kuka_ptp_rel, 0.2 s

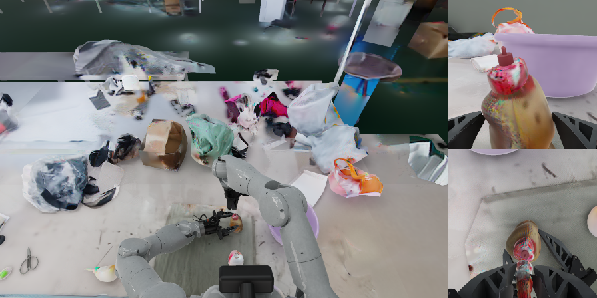R joints -153 103 119 -58 -97 -48 -69, 453 2 189, -15 -17 -97, -96 25 10, 17. L joints 34 -49 16 -70 -67 -39 -30, 437 -3 68, 27 -96 -10, -96 -27 -2, 56. Camera -76 46 1174, 67 1 -74, 0 -100 0

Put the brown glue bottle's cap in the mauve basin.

R: PTP_REL {A1 3.34, A2 -6.32, A3 -3.95, A4 -6.62, A5 2.97, A6 0.54, A7 5.87}
R: GRIP(0.0)
L: GRIP(15.1)
